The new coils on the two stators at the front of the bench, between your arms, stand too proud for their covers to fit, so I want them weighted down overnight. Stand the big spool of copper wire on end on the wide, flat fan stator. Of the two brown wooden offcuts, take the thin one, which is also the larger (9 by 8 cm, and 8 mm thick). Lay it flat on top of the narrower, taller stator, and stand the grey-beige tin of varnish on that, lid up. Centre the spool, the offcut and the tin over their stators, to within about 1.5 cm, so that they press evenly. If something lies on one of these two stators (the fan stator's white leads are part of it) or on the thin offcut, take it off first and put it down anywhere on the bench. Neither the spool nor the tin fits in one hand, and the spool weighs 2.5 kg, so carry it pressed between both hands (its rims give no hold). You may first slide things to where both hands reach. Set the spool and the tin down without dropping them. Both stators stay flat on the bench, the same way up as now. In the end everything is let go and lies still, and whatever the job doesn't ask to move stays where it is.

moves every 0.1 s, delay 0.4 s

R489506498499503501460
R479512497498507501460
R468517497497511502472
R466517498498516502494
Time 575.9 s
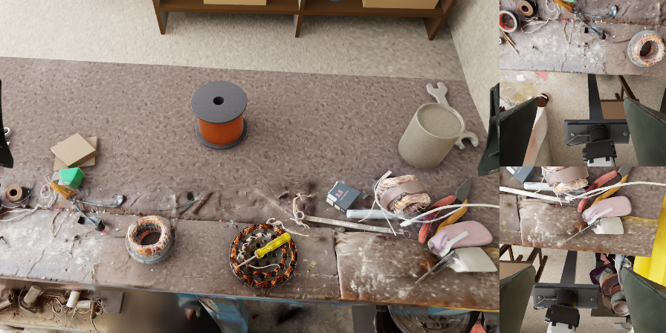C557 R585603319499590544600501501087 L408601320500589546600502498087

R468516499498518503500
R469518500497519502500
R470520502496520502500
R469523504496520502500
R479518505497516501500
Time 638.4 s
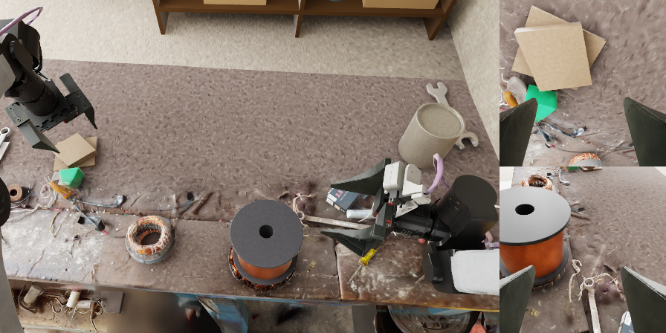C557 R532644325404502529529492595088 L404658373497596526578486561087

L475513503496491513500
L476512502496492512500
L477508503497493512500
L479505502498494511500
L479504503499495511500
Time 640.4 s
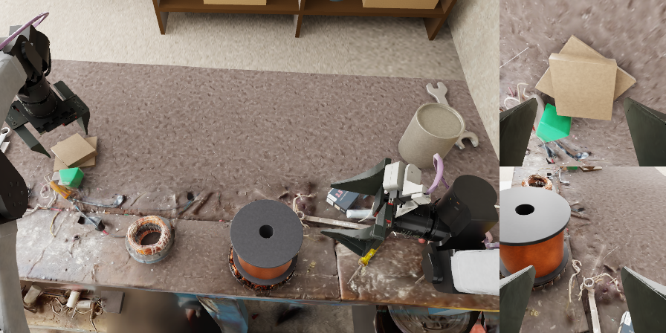C557 R532644325404502529529492595088 L396665374479597515569503573087

L502505500501499499500
L503510500501498498500
L504513499501498498500
L504510498501498498500
L504507498
L504503499
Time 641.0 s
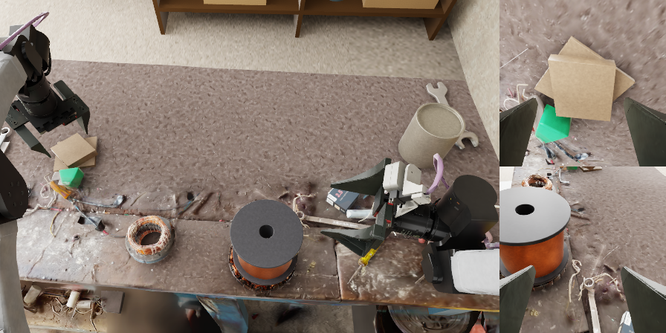C557 R532644325404502529529492595088 L396665375479597516569503573087

L503499499
L503498499
L503499499
L503498499
L503498499
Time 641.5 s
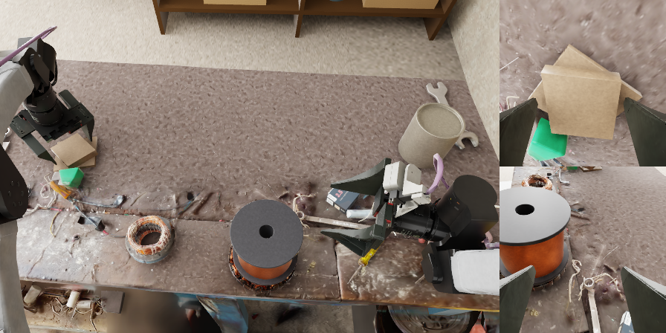C557 R532644325404502529529492595088 L396672374479597514567503574087

L503498498
L503498498
L503498498
L503498498
L503498499
L502498499
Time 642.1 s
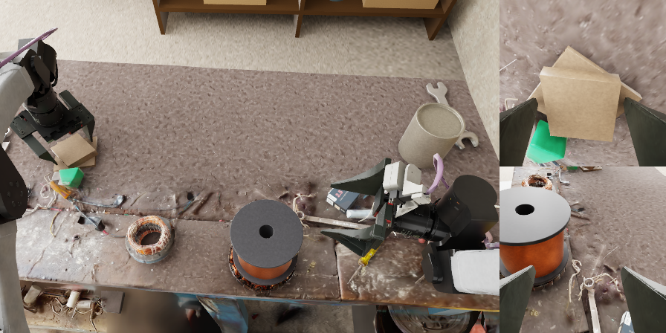C557 R532644325404502529529492595088 L396672375479597515567503574087

L502498499
L501498499
L500497500
L499497500
L499497501
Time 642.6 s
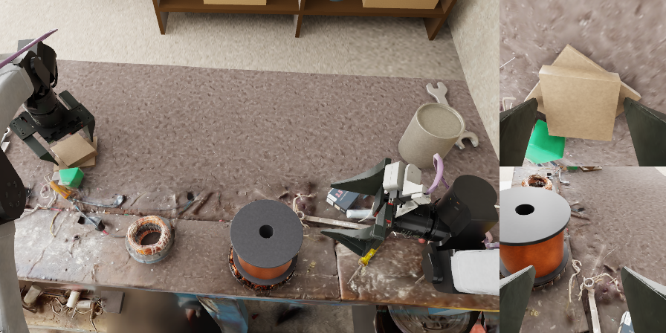C557 R532644325404502529529492595088 L396672374480597516567501575087

L499497501
L499497501
L499497501
L499497501
L499497501
L499497501
L499497502
L499497501
L499497502
L499497502
L499497502
L499498502
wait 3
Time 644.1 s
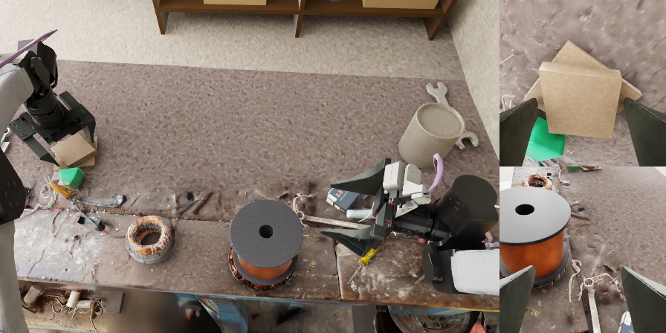C557 R532644325404502529529492595088 L397672374481597516567501574087

L500499501500500500463
L500499501500500500463
L500500500500500500479
L500502499500500500484
L500502499499500500484
L500502499499500500484
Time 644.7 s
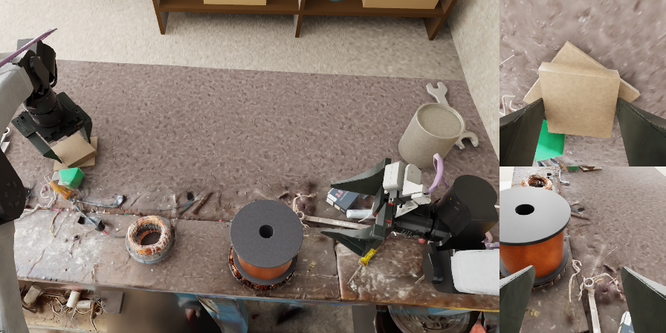C557 R532644325404502529529492595088 L397672374481597516567501574071

L502494503500505500490
L503486507500510500490
L512483510500516500490
L521490510498521499490
L533506503494525498490
L540516500494527498490
L541515499495528498490
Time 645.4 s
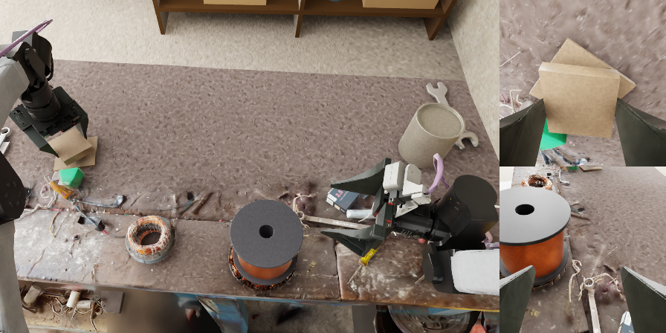C557 R532644325404502529529492595088 L396668375480597517569501572066

L540510498497527498490
L539507499498527498490
L538505498499527498490
L539501500500527498490
L539500499500527498490
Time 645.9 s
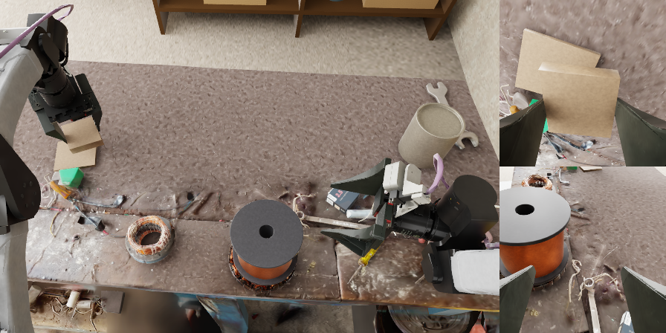C557 R532644325404502529529492595088 L406661378486596523588502548066

L539502500500527498490
L540505501500527498490
L529505500500519498490
L524511499499515497490
L519517498499512497490
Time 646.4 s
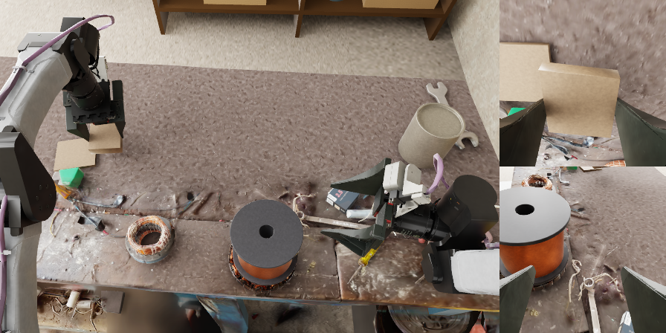C557 R532644325404502529529492595088 L419663378493597524598503517066

L517520496498510498490
L515519495497509498490
L513515497499507497490
L509516498499505497490
L507516495498504497490
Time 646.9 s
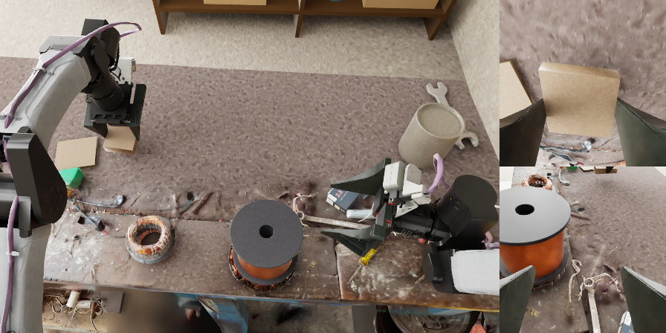C557 R532644325404502529529492595088 L427665380499596527600502497066

L506512497499504497490
L506512497499503498490
L505511497499502498490
L505508497
L505506496
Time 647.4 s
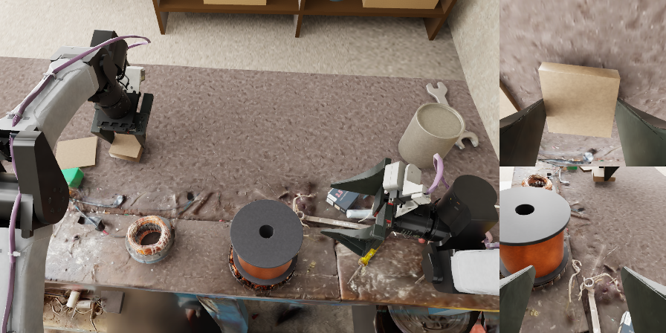C557 R532644325404502529529492595088 L429670379500597526600502490066

L505504497
L505503497
L506503498
L506503498
L505502498
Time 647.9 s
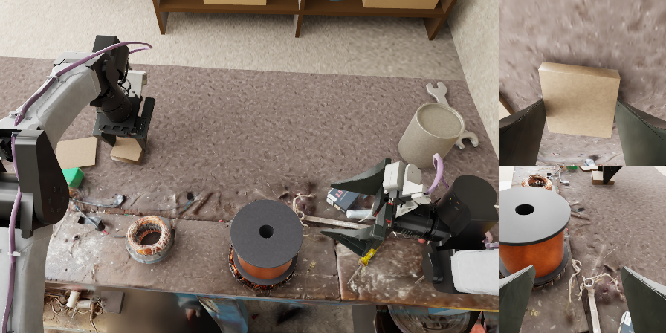C557 R532644325404502529529492595088 L429673379501597525599502489066

L505502498
L505502498
L505502498
L505502498
L504502498
L503502498
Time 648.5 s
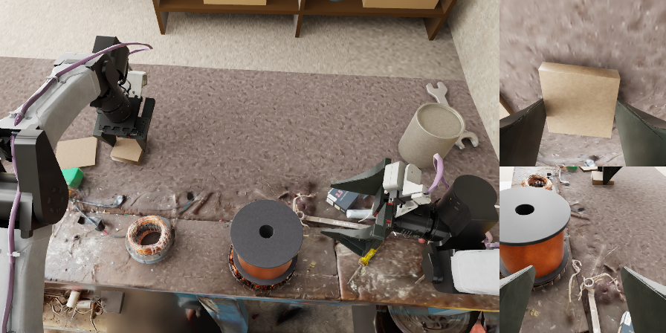C557 R532644325404502529529492595088 L429673379501597526599502488066

L503502498
L503502499
L503502499
L503502499
L503502499
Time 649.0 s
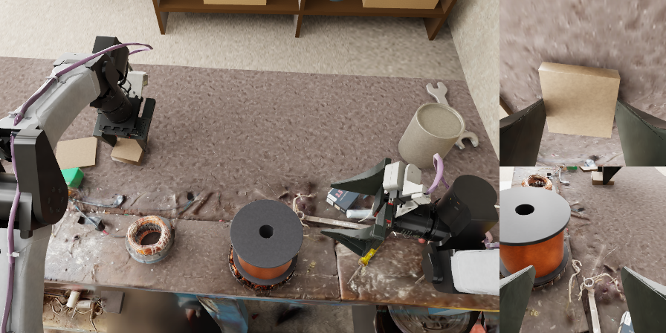C557 R532644325404502529529492595088 L429674379502597526599501488066

L503502499
L503502499
L503502499
L503502499
L503502499
L503502499
L503502499
L505503498499501499521
L507505498499502499521
L505496501499504500516
L497488504499505503500
L489482508500510504500
L476481513502513507500
L467489511502518510500
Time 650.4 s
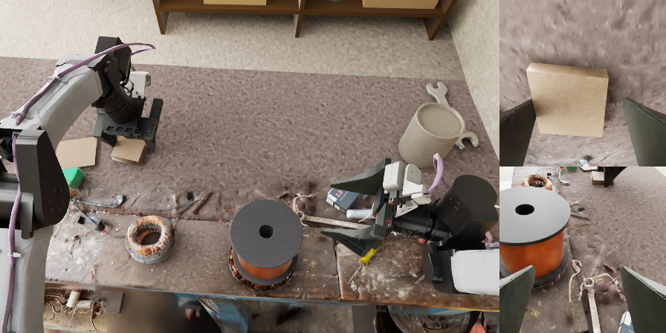C557 R532644325404502529529492595088 L432673378505597525599498487086

L463497510502522511500
L460503508501525512500
L457505508502526512500
L457505509503527512500
L457503508503528513500
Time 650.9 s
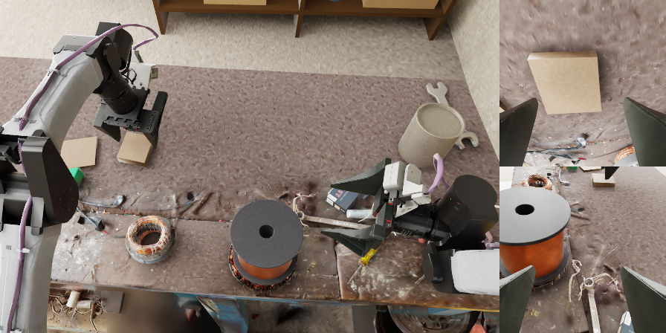C557 R532644325404502529529492595088 L435666377512597519596494474086

L458503506502528513500
L458503507502529513500
L458503506502529513500
L457503506502529513500
L456503503501528513500
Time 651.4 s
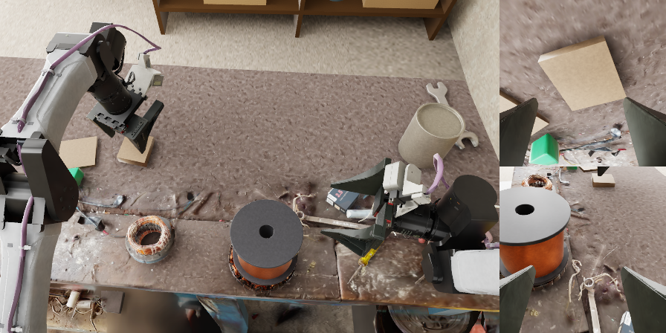C557 R532644325404502529529492595088 L430666376513598515584497446086

L456503499499528513500
L456499499499528514500
L457493503501528513500
L457492506502528513500
L457492508503529513500
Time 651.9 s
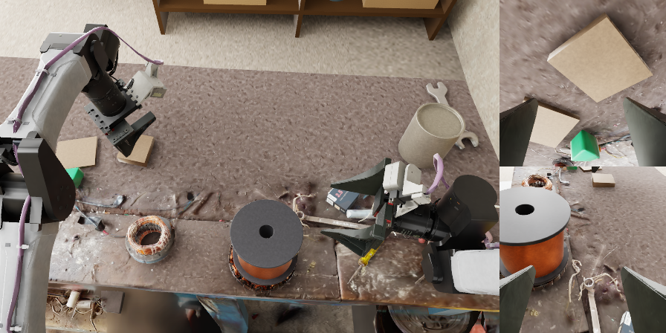C557 R532644325404502529529492595088 L425666377513598512564501424086

L457495510504523513500
L457498508503517512500
L458500505501512512500
L459501503501509511500
L461501504501507511500
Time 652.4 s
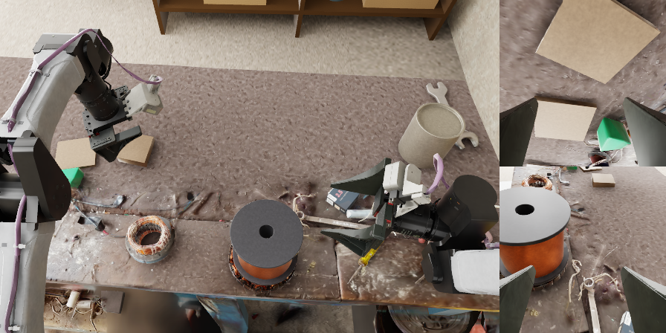C557 R532644325404502529529492595088 L420667375513599505534500406086

L463504502500507511500
L464504504501506511500
L465506503500506510500
L466504503501505510500
L467503504501504510500
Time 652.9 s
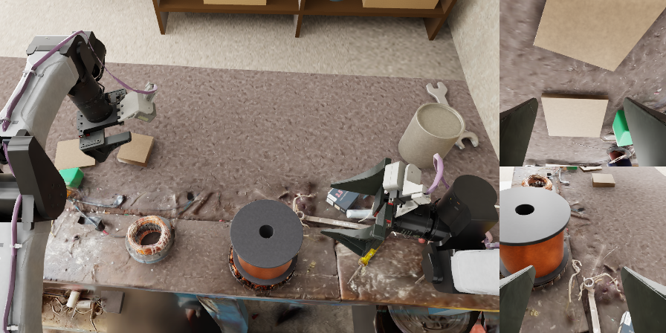C557 R532644325404502529529492595088 L416668375512599504523501403086

L468502503501503510500
L469499504501502510500
L469499504501502510500
L469499505502502510500
L472500505502501509500
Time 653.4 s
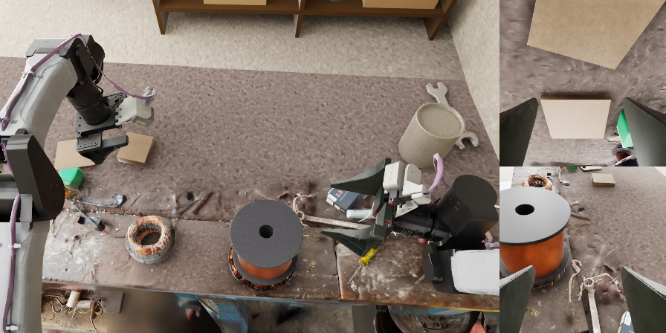C557 R532644325404502529529492595088 L415670375512599502519500402086

L480500502501501508500
L489500502500501505500
L496501501500501503500
hold
L500501498
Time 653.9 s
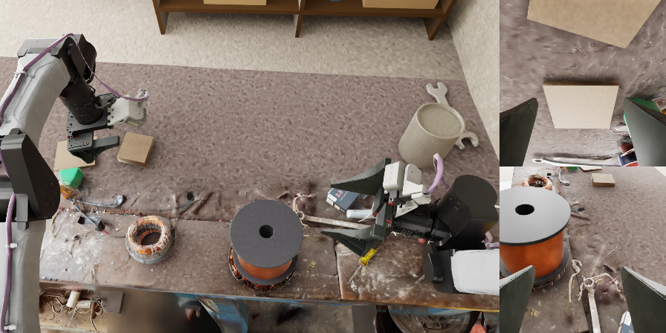C557 R532644325404502529529492595088 L409669376508600503518502402086

L501502498
L502502498
L502501499
hold
hold
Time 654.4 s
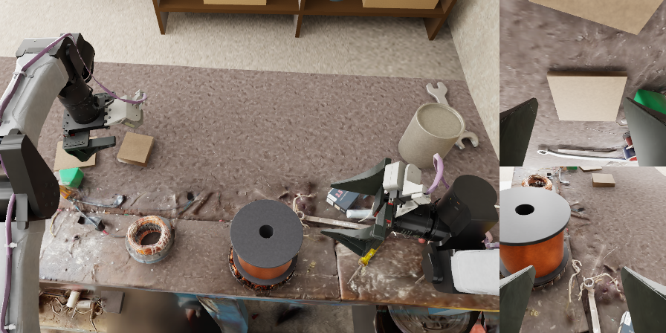C557 R532644325404502529529492595088 L406669377503600504516503401086

L501498500
L501497500
L501497501
L501496501
L501496501
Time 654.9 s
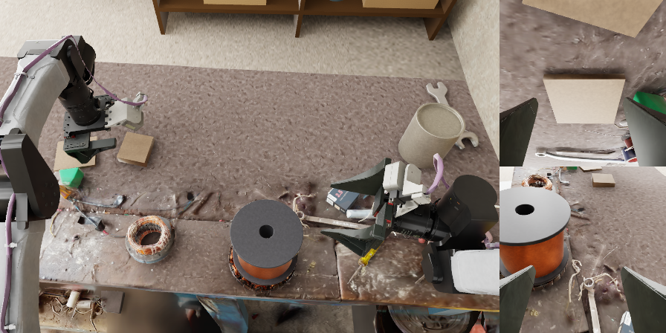C557 R532644325404502529529492595088 L406670376503600503516502401086

L501496501
L501497501
L501497501
L501501500500499500500
L502504500499498499500
L502507499
L502507499
L502510499
L501512497497498500500
L501513497497498500500
L501513498497499499500
L500513498497499499500
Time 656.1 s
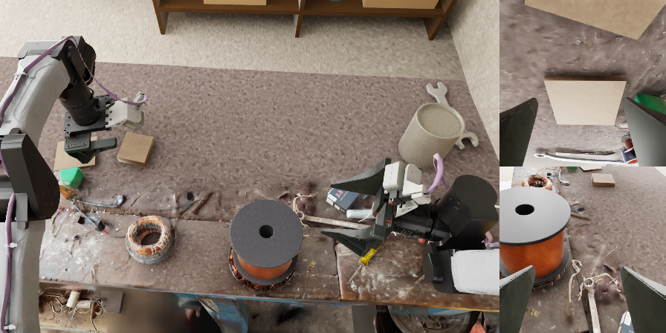C557 R532644325404502529529492595088 L406671376503600503517503402086

L501513498497499499500
L501513498497499500500
L501513498497500500500
L500513498497499500500
L500511498
L500506499
L500504500
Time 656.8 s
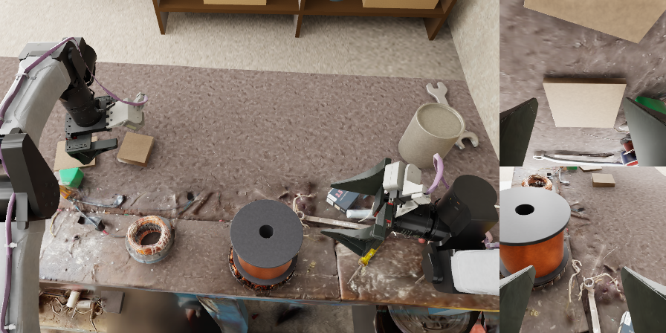C557 R532644325404502529529492595088 L407671376503600503518502402086

L500504499
L500504499
L500504499
L500504499
L500503499
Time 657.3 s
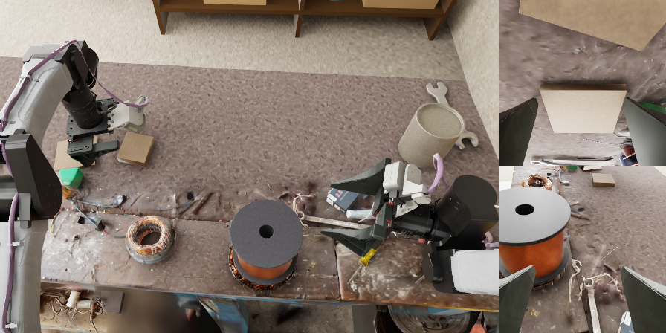C557 R532644325404502529529492595088 L407673376503600502519501402086

L500503499
L500503499
L500498496498501500500
L501494494
L501495496
L501497497
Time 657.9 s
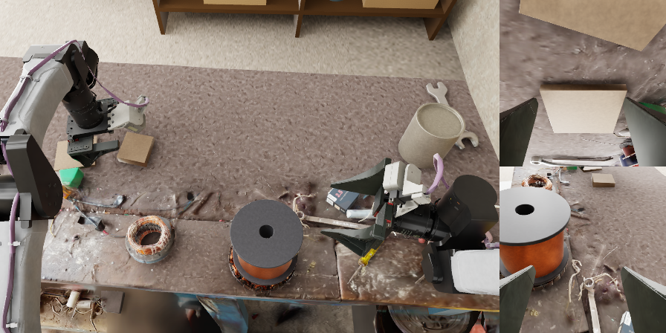C557 R532644325404502529529492595088 L407673376503600502519501402086

L501500498
L500503499
L500504499500500500500
L500504498
L500504497
L501504497
L501504497
L501504497
L500504497
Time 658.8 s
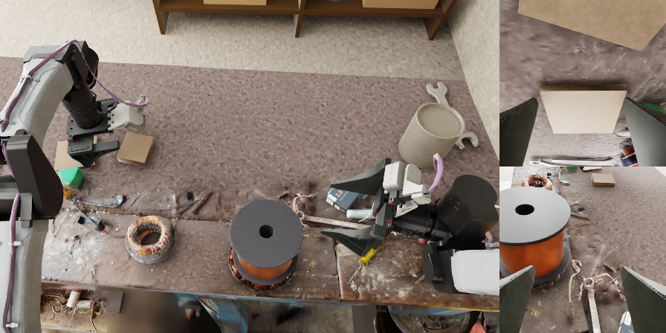C557 R532644325404502529529492595088 L407673376503600501519501402086

L501504497
L501504497
L500489499502501500500
L500473500505501500500
L500472500505501500500
L500470500505501500500
L501472502505501500500
L501474502505501500500
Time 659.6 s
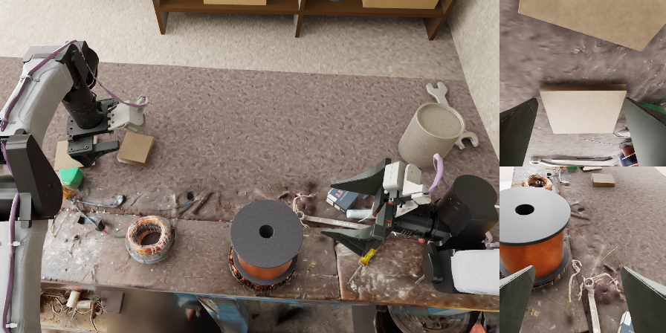C557 R532644325404502529529492595088 L407673376503600501519501402086

L500480503505501500500
L500485502504501500500
L500488501502501500500
L501487503503501500500
L501486504504501500500
L500489504503501500500
L500492503
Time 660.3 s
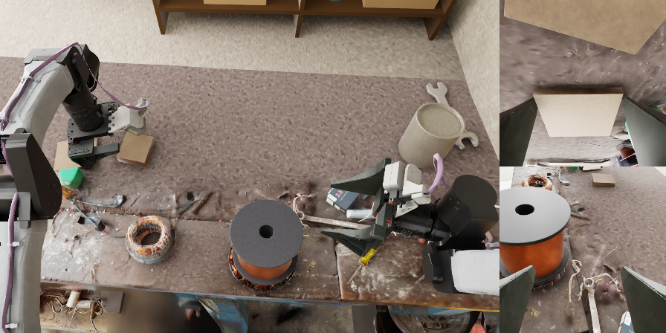C557 R532644325404502529529492595088 L407675375503600499519499402086

L500495503
L500498503501501500500
L500498501
L500498501
L501497501
L501498500
L501498501
L501497500
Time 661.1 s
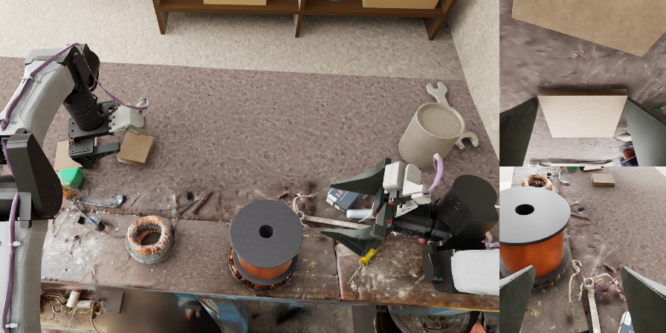C557 R532644325404502529529492595088 L407675376503600501519500402086

L500497500
L501498501
L501497501
L501498501
L500498501
L500498501
L501498501
L500498501
L500498501
L500498500
L500498501
L500498500
hold
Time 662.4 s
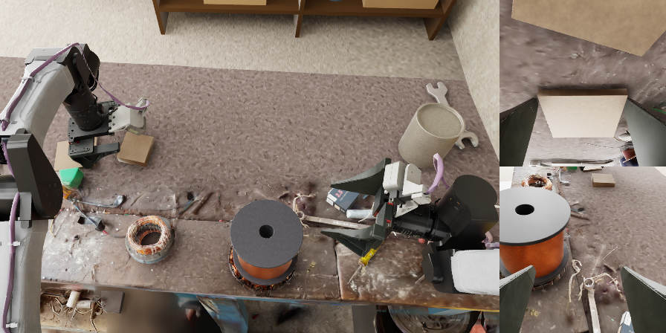C557 R532644325404502529529492595088 L407675376503600501518500402086

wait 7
L500500499
L500501499
L500501498500500500475
L500501498500500500475
L500501498499500500482
L500501498499499500482
L500501500500499500482
L502494500
L503488499
L507478501502500500490
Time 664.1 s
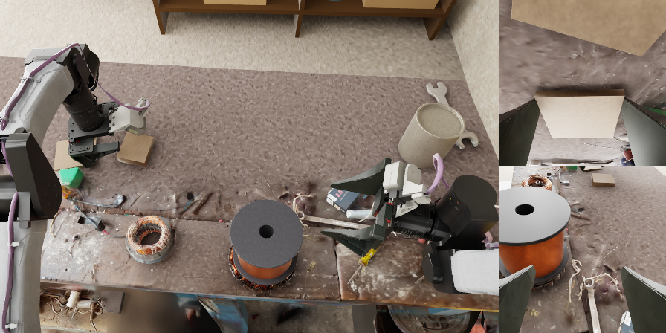C557 R532644325404502529529492595088 L407675376503600501518501402081

L511471506506500500490
L515466506507499500490
L518457505509499500490
L514458507509499500490
L508464507509499501490
L503476506506498501490
L501483504504498501490
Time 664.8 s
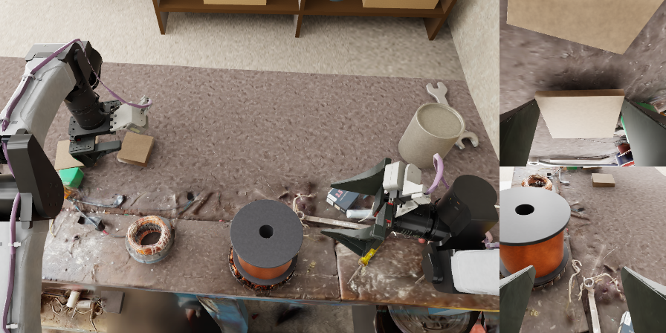C557 R532644325404502529529492595088 L409672374504600499518498402081

L501484505504499501490
L501486505505499501490
L500490504504499501490
L500492501
L500494501
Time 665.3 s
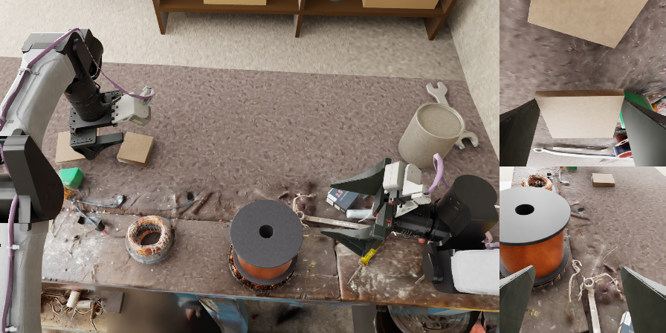C557 R532644325404502529529492595088 L412665375504600504518503402081

L499497501
L498498501
L498498500
L499500500
hold
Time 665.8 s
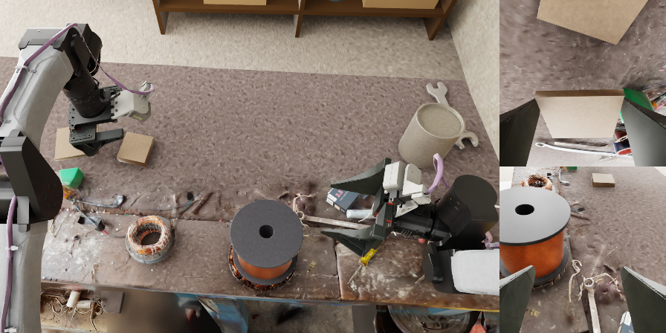C557 R532644325404502529529492595088 L412662375504600506519505402081

hold
L499502500
hold
L505497490497498500490
L510493480495495500490
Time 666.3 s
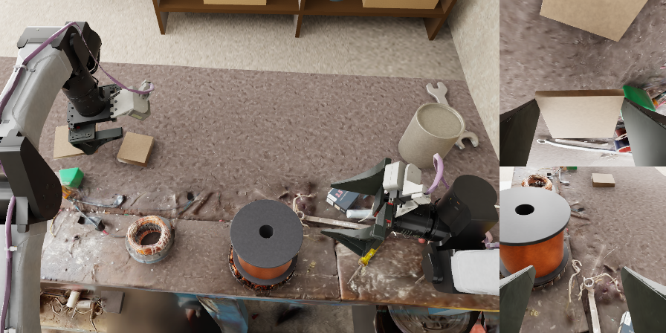C557 R532644325404502529529492595088 L412661376503600507519506402081

L521482469497491500490
L531472464500487499490
L533473464502485499490
L531482465501483499490
L526494466498482500490
L525502465496481500490
L526504466497481500490
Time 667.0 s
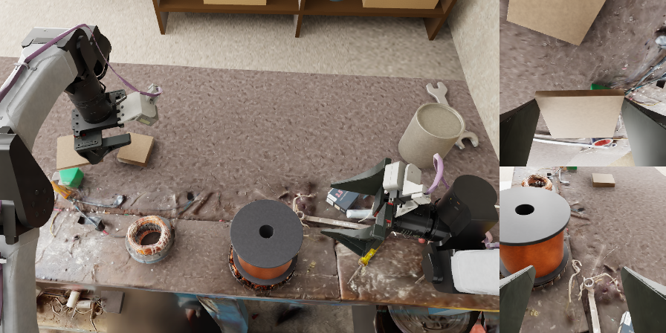C557 R532644325404502529529492595088 L419656366502600504526503403081

L526501466498481500490
L526499467499481500490
L526499466499480500490
L525500467499481500490
L527499468499480499490
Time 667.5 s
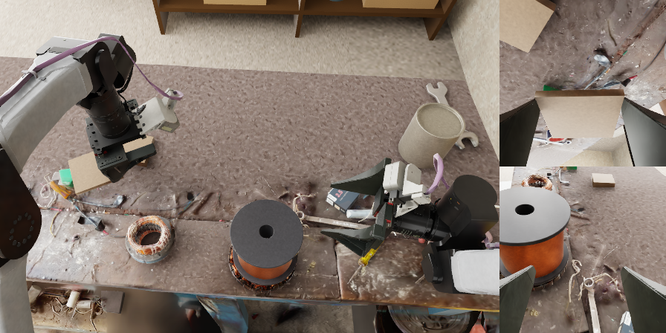C557 R532644325404502529529492595088 L432653352502600503543502410081

L528498469499480499490
L527497471499481499490
L517499481499486500490
L514503485500489500490
L512507486500491500490
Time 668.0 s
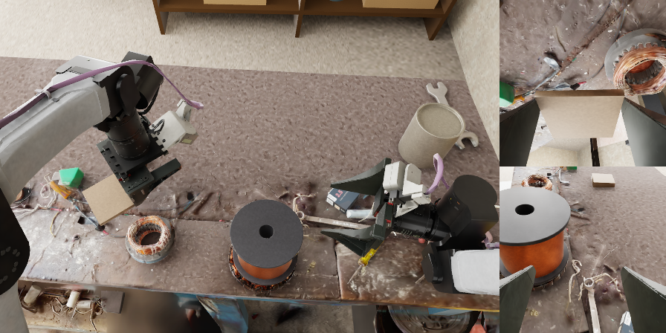C557 R532644325404502529529492595088 L443652338501600503561502421081

L513508485499493500490
L511506487499494500490
L509505490499495500490
L505507493499496501490
L503509496
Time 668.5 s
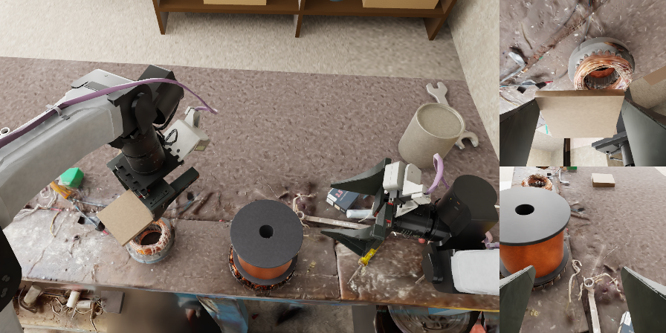C557 R532644325404502529529492595088 L451652330502600504571502430081

L501510498
L500511499
L501511499
L500509498
L500507498
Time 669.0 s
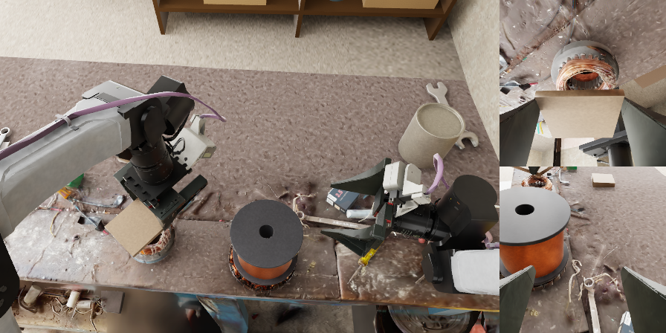C557 R532644325404502529529492595088 L454654327502600504574502433081

L499506499
L500505500
L499505500
L499505500
L500504500
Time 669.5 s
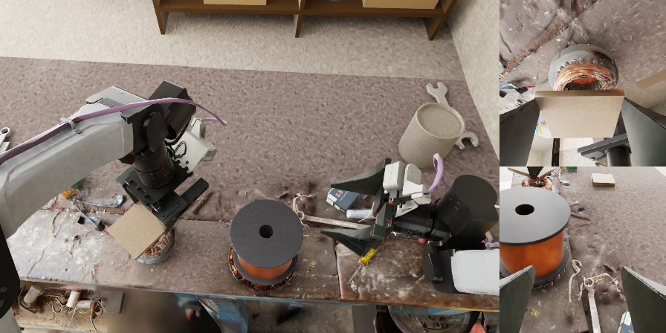C557 R532644325404502529529492595088 L454656326502600504575502434081

L500504499
L500504499
L500504500
L499504500
L500504500
L500503500
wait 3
L502502501
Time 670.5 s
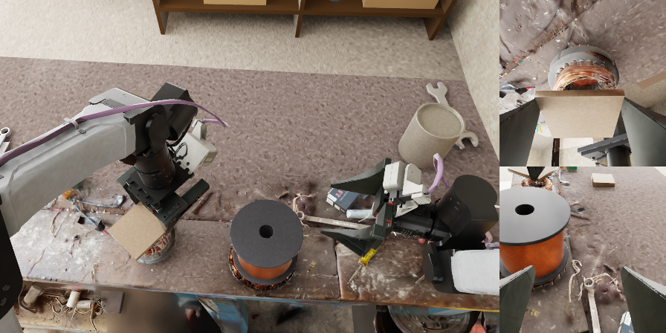C557 R532644325404502529529492595088 L454657326501600504575502434081

L504503502
L505504503
L505504503
L503504503
L502504503
L501506501
L500507499
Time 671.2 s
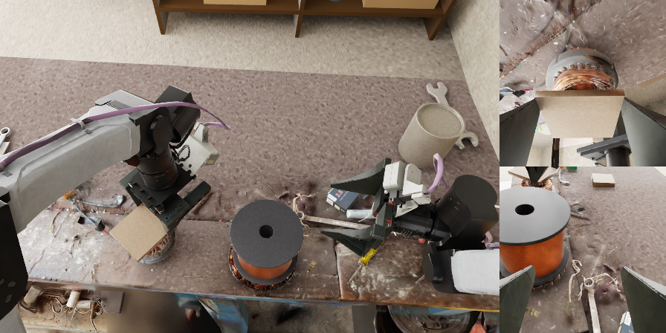C557 R532644325404502529529492595088 L455659326500600502575502434081

L499508498
L499507498
L500507498
L500507498
L500508498
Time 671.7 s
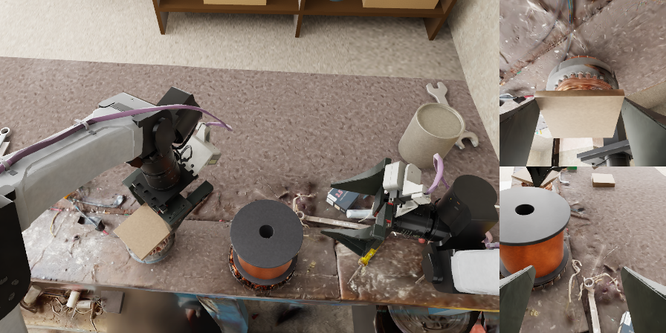C557 R532644325404502529529492595088 L456660328501600504575502434081

L500508498
L500508498
L500500500
hold
hold
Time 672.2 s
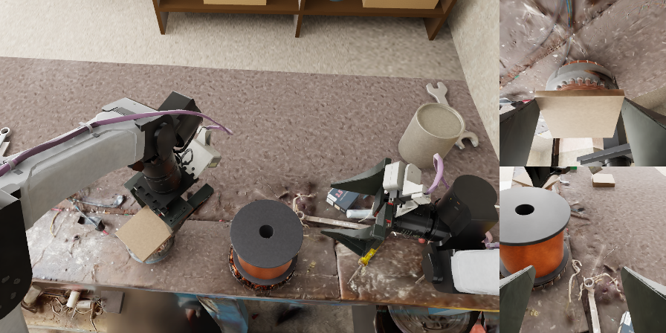C557 R532644325404502529529492595088 L456662327501600504575502434081

hold
L500500501500500500514
L500500501500500500507
L500500501500500500505
L501498501
L501497501
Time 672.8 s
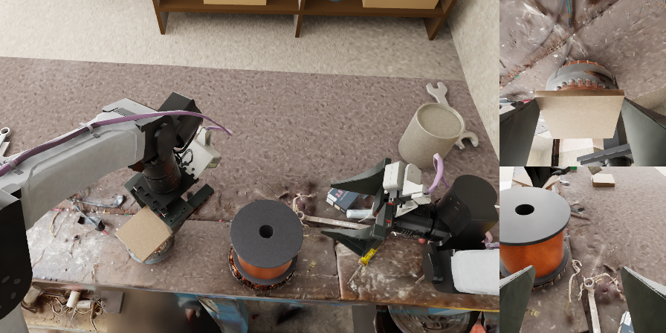C557 R532644325404502529529492595088 L456663327501600504575502434081

L501497502
L501490502
L501482502
L501471502
L501463502
L502471503503500498500
L502482504504500498500
